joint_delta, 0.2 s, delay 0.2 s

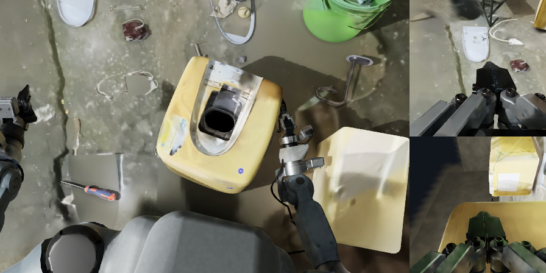R joints -67 63 -1 78 113 0 -38, 523 -125 281, 91 40 13, 12 6 -99, 0. L joints 149 -45 -85 -122 -72 -2 -7, 337 568 433, 88 24 -42, 26 -97 0, 0. Camera 104 17 1443, 20 5 -98, 23 -97 0

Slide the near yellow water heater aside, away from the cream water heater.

R510507482510489493500500
